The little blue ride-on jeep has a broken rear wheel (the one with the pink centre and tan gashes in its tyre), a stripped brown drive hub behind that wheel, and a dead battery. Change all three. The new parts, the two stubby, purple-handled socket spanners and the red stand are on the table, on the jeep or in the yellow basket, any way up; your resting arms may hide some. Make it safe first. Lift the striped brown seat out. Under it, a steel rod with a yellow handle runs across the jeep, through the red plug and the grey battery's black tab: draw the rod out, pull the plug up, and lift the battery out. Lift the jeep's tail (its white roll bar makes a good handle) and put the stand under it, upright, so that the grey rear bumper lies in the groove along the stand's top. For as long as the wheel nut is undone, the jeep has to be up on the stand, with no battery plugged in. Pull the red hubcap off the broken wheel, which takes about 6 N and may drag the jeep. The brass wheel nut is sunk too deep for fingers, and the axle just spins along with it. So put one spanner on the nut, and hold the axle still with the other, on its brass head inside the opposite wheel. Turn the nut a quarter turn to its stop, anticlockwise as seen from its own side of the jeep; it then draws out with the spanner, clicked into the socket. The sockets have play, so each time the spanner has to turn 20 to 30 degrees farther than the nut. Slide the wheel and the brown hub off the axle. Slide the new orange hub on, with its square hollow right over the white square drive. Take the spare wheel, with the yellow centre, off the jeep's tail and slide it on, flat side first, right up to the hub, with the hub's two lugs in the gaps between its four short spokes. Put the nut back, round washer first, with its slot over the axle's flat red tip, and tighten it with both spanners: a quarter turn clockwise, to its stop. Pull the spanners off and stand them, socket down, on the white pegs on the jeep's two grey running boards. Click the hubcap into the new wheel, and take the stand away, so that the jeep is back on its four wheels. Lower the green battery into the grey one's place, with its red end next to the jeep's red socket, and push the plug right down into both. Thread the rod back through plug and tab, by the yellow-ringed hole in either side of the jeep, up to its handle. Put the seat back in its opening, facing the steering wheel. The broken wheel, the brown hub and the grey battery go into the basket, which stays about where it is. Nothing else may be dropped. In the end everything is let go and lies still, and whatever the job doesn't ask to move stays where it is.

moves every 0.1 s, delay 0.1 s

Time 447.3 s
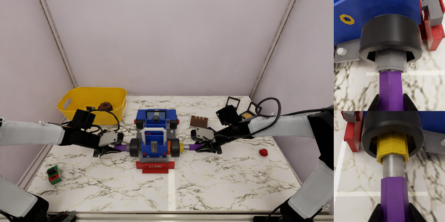C540 R533646365429570510498483599029 L449646363570568523504529404028

R502501500
R502501501
R502501501
R503501501
R502501501
R502501501
R502501500
R502501500
R502501501
R502501501
R502501501
R502501501
R502501500
R502501500
R502501500
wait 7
R498500501
R495500500
R492500500
R490499500
R490500501
R488500500
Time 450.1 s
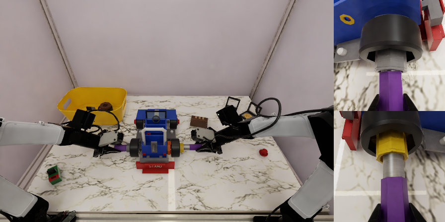C540 R533646365429570511498482598029 L449646363570568523504529404028

R488500500
R488500501
R490499501
R491500502
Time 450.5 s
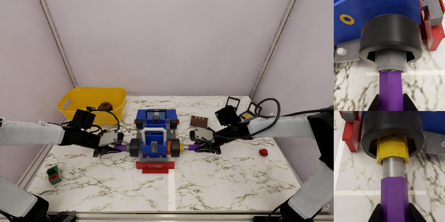C540 R532646365429570512498481598029 L449646363570568523504529404028

R491500502
R492499502
R492500502
R492500502
R492500502
R492500502
R492500502
R492500502
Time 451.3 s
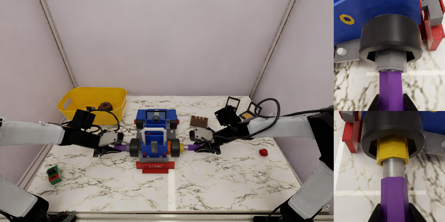C540 R531646365429570511498482598030 L449646363570568523504529404028

R494500502
R494499502
R494498501
R494498501
